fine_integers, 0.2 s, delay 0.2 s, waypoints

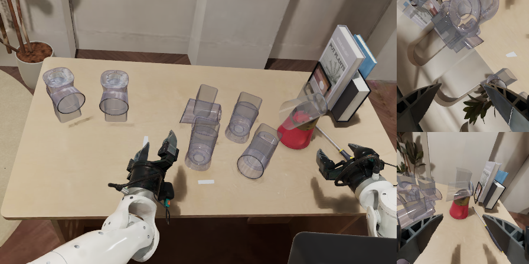R 521 -264 168, 92 12 -37, 20 -96 18, 85. L 498 202 161, 99 -12 0, 8 61 -79, 81. Camera -27 188 851, 63 -10 -77, 2 -99 14
52078,-26443,16834,25352,4286,17407,8480,49780,20223,16068,-6253,14992,-8045,8148

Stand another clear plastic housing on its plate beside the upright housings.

52078,-26443,16834,25347,4319,17367,8480,50615,25137,15114,-9052,14339,-9947,8254
